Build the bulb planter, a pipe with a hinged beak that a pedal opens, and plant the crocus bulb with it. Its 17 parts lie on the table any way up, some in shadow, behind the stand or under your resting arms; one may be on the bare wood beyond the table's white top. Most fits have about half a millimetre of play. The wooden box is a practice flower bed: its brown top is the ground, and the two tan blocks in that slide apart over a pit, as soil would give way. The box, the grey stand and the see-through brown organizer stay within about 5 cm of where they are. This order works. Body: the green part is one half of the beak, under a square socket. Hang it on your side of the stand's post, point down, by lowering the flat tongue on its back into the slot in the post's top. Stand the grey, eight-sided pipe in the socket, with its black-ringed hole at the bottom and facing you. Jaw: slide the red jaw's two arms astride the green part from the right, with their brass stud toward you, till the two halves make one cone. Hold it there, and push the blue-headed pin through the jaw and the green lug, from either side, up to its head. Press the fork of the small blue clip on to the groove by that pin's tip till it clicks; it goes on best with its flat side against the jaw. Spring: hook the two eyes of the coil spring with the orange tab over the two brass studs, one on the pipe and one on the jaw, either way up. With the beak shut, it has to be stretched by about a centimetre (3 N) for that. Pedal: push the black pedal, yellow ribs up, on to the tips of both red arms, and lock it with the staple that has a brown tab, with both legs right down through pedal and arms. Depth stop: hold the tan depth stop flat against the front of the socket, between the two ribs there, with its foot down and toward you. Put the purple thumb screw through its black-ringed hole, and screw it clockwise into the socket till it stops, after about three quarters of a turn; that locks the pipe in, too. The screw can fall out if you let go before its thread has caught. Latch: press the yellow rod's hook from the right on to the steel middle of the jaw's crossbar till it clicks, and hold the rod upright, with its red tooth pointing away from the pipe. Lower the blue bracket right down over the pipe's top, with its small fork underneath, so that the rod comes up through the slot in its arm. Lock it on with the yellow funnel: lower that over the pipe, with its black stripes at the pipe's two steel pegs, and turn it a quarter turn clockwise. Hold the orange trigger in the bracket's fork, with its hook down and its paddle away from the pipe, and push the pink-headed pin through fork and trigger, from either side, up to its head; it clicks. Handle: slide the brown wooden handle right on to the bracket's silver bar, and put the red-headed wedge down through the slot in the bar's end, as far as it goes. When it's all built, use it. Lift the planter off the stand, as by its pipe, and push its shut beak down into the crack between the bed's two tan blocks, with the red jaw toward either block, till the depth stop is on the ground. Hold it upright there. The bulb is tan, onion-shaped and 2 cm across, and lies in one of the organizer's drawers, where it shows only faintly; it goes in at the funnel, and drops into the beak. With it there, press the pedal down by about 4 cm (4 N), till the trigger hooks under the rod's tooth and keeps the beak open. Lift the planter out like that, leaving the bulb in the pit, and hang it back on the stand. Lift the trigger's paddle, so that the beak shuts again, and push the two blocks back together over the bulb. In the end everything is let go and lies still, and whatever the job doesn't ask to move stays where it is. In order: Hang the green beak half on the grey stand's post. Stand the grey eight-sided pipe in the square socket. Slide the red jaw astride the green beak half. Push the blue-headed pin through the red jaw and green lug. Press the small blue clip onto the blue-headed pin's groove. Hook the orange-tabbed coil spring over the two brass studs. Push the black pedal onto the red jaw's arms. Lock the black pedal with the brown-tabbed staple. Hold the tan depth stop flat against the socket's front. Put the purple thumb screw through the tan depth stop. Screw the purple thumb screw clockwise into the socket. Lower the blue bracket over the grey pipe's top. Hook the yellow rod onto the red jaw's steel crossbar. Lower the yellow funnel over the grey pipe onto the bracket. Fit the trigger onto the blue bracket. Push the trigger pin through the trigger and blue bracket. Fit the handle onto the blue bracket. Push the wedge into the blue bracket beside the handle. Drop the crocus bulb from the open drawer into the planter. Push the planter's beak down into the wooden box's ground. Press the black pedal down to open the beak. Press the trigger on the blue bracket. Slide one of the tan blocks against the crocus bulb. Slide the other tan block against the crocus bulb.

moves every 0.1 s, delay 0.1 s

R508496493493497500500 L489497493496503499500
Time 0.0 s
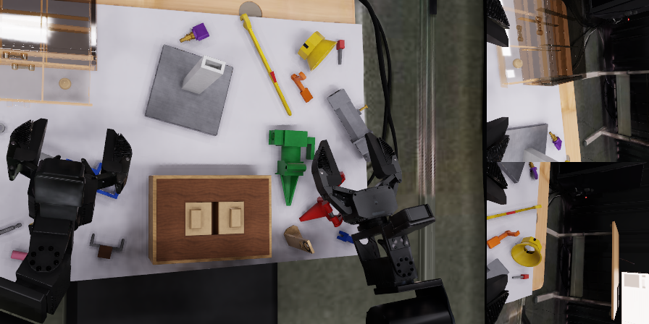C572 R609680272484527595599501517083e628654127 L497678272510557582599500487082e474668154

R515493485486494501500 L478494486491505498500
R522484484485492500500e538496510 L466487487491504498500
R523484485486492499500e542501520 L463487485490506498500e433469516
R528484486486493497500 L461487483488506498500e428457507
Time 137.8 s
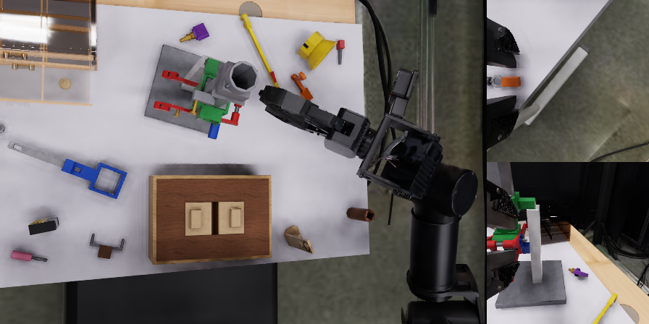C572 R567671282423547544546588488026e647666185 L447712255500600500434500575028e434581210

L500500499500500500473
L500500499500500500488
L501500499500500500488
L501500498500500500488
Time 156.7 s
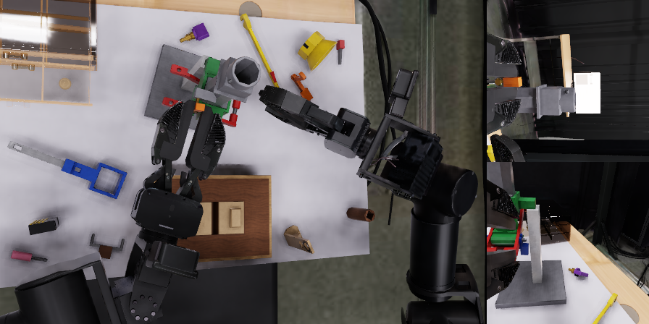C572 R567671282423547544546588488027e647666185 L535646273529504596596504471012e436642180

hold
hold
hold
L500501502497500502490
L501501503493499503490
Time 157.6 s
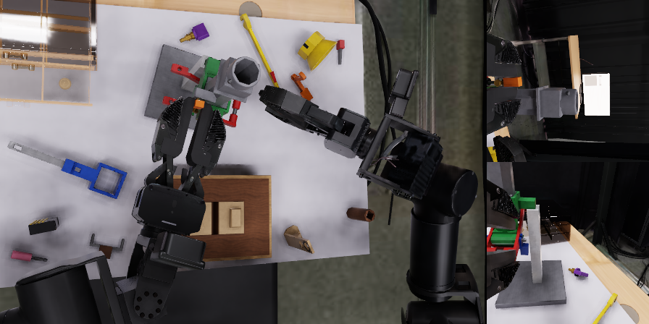C572 R567671282423547544546588488027e647666185 L535647274528509596596504471012e436642182

L501503500
L500503500
L500503500
L501502499
L501502499
L500502499
L500502499
L501502499
L501502500
L501502500
L500502499
L500502499
L500502500499500500516
L501502500499500500516
L501502500500500500514
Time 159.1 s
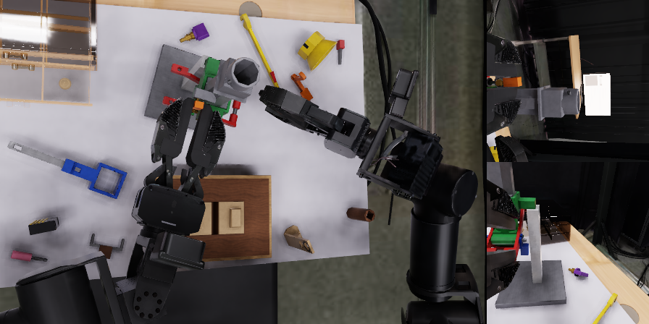C572 R567671282423547544546588488027e647666185 L535647274528509596596504471021e436642182

L501503499499500500507
L500505499
L500505499
L500504499
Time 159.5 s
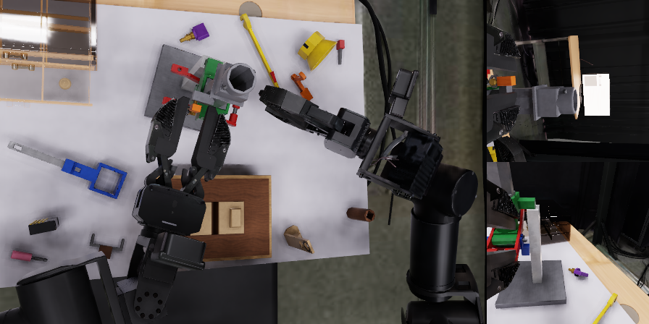C572 R567671282423547544546588488027e647666185 L535647274528509596596504472027e436642181

L501505499
L498503492
L496501485500500500500
L497502487
L498506488
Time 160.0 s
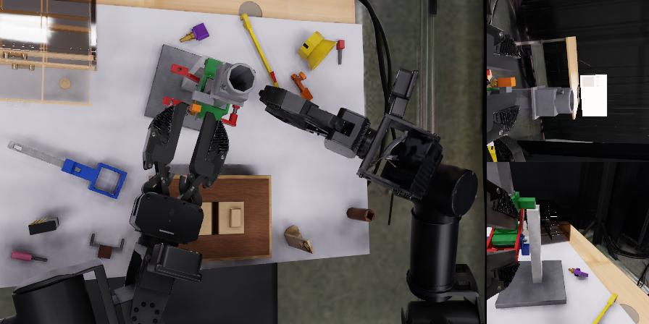C572 R567671282423547544546588488027e647666185 L534645270528508596596504472027e435639180

L497505488
L498505487
L498505489
L498505491
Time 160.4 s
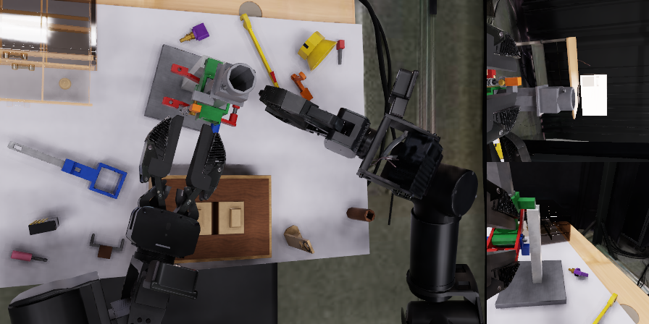C572 R567671282423547544546588488027e647666185 L533645266528508596596504472027e433637178

L498505492
L498505491
L498504491
L499505494
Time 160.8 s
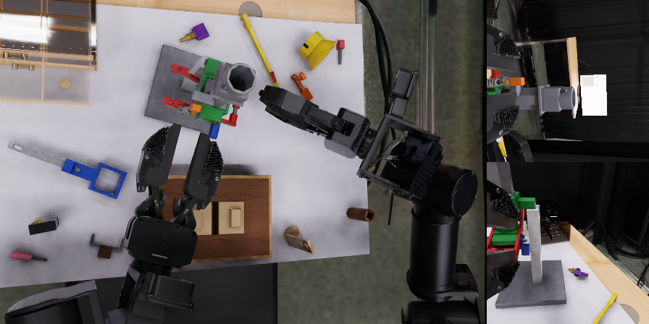C572 R567671282423547544546588488027e647666185 L532645264528508596596504472027e432635177

L500505497
L501505498
L500505499
L500505499e499497503
L500505499
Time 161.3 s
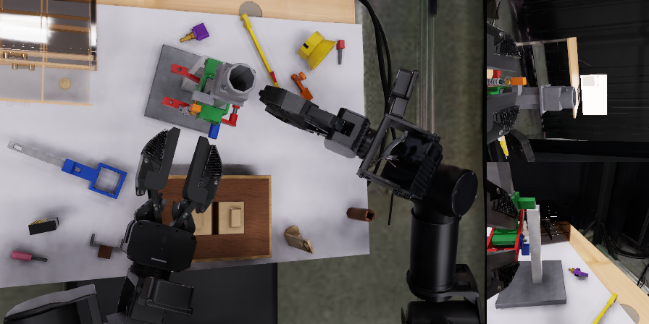C572 R567671282423547544546588488027e647666185 L532645263528508596596504472027e431634177

L501505499
L500506499
L500506499
L500505499
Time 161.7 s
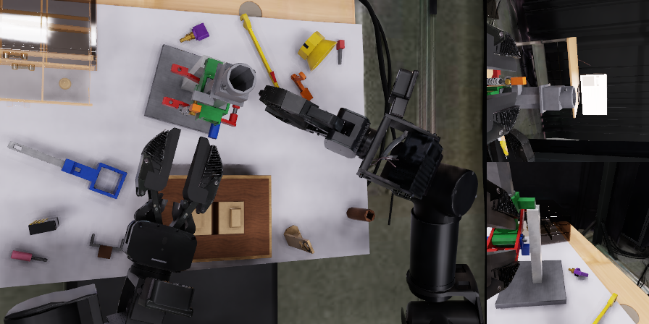C572 R567671282423547544546588488027e647666185 L532645263528508596596504472027e431633178

L500505499
L500505499
L500505499
L499520504498504503514
L498533509497508506514
L495540511496509507512
L496526508498506505505
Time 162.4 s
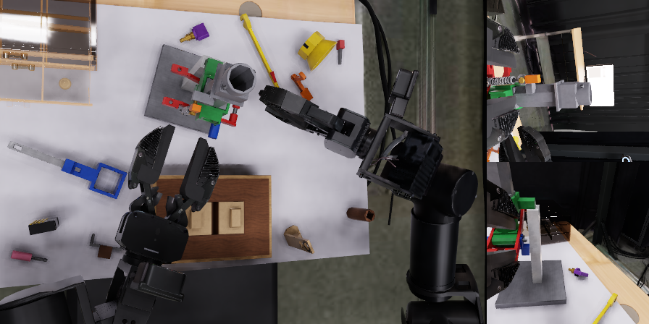C572 R567671282423547544546588488027e647666185 L532655265536513592592508462040e429629178

L492525507498506505500
L490530506496510506500
L485535507496510508500
L480532502496510508500
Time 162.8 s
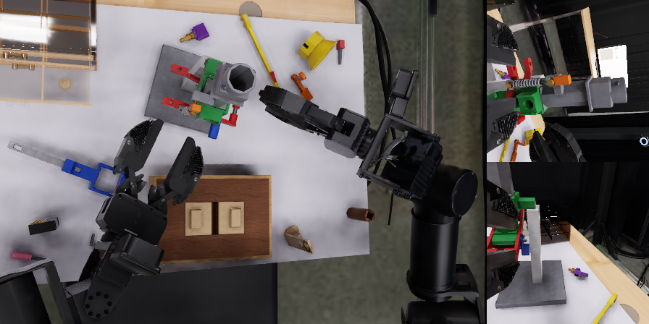C572 R567671282423547544546588488027e647666185 L529666267546520586586513451041e426621179

L477531497494511508500
L480525497495509508500
L477520494495509508500
L474518489493511508500
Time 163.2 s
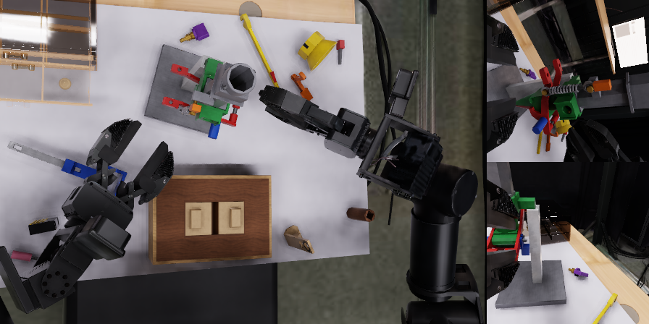C572 R567671282423547544546588488027e647666185 L522676265556531577576517437041e424609179

L475516491494508508500
L475512489495507508500
L472511484493509508500
L470512484493508508500
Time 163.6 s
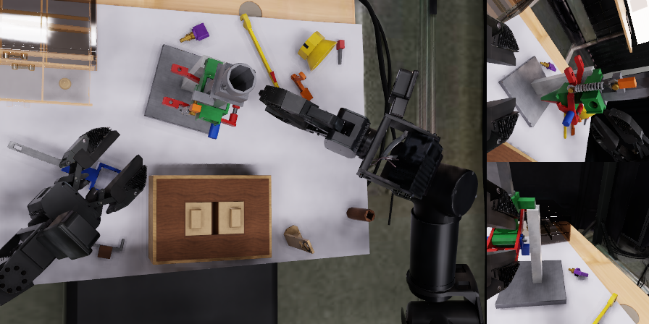C572 R567671282423547544546588488027e647666185 L512681260561544565565518426041e424594180

L470510483493507508500
L470509480492508508500
L469508481493508508500
L468507481493508508500
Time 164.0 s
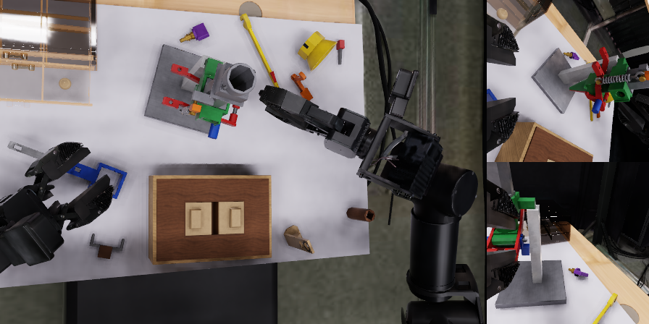C572 R567671282423547544546588488027e647666185 L501684253563556553554517418041e426580181

L467507479492508508500
L468506480492507509500
L468506479492507509500
L468506478492507509500
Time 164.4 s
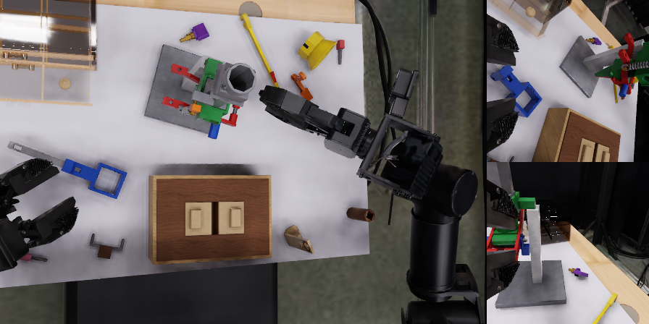C572 R567671282423547544546588488027e647666185 L489686244561568539543513410041e430570181

L469506479492507508500
L471508478492508508500
L472511478492508509500
L475511480493507508500
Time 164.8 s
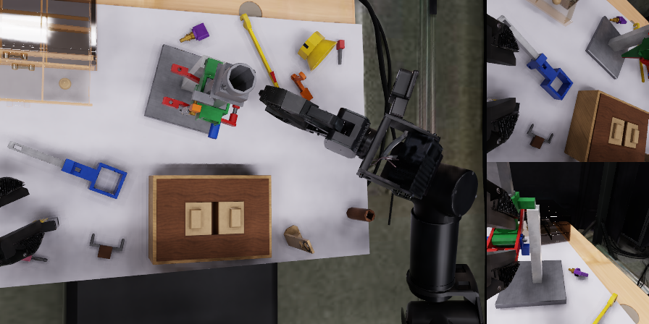C572 R567671282423547544546588488027e647666185 L478689235556579524532507405041e433564183

L485506489496504505500
L488507491497503504500
L490509489496504504500
L489510489496504504500
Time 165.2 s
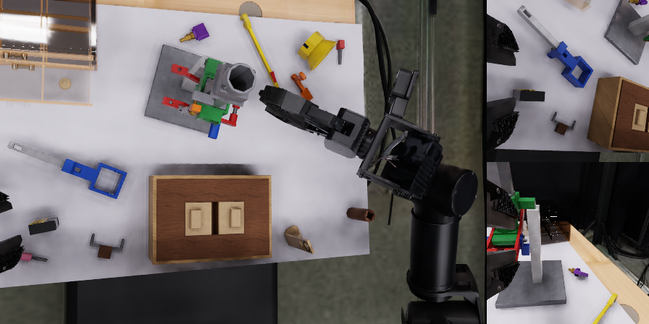C572 R567671282423547544546588488027e647666185 L473692231553583517526503403041e434562184

L492508492497504503500
L493507493498503503500
L495506494498503502500
L495505494498502502500
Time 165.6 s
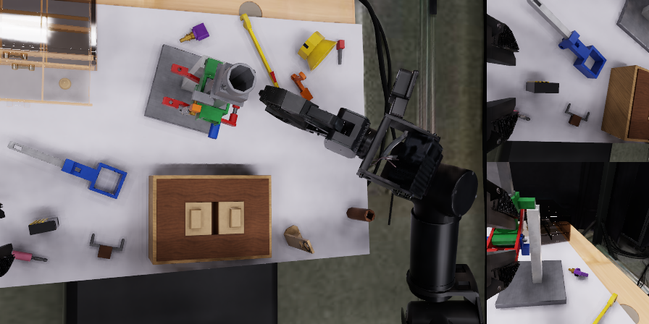C572 R567671282423547544546588488027e647666185 L470694228550586512521501402041e434563185

L495505495498502502500
L495505494498502502500
L495504496
L497503497
